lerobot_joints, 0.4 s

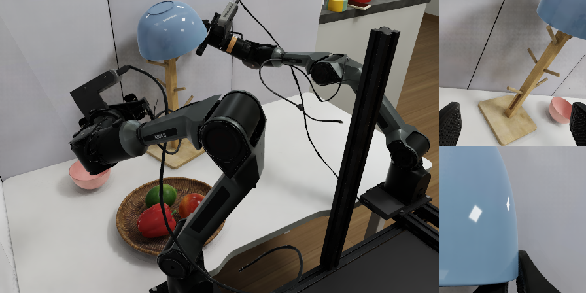R joints 16 142 -127 -44 -47 19, 608 -5 390, 59 71 39, 57 -71 42, 5. L joints 41 64 -33 -90 65 88, 310 312 328, 89 -41 -21, -30 -86 42, 78. Camera -439 485 733, 72 -41 -56, -50 -87 0
{"right_j1.pos": 15.7, "right_j2.pos": 141.8, "right_j3.pos": -126.6, "right_j4.pos": -43.6, "right_j5.pos": -46.9, "right_j6.pos": 19.5, "right_grip.pos": 5, "left_j1.pos": 41.0, "left_j2.pos": 63.8, "left_j3.pos": -33.0, "left_j4.pos": -90.4, "left_j5.pos": 65.2, "left_j6.pos": 88.0, "left_grip.pos": 78}

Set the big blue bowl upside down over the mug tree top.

{"right_j1.pos": 18.1, "right_j2.pos": 149.2, "right_j3.pos": -134.6, "right_j4.pos": -38.2, "right_j5.pos": -52.1, "right_j6.pos": 22.7, "right_grip.pos": 0, "left_j1.pos": 41.0, "left_j2.pos": 63.8, "left_j3.pos": -33.0, "left_j4.pos": -90.4, "left_j5.pos": 65.2, "left_j6.pos": 88.0, "left_grip.pos": 78}
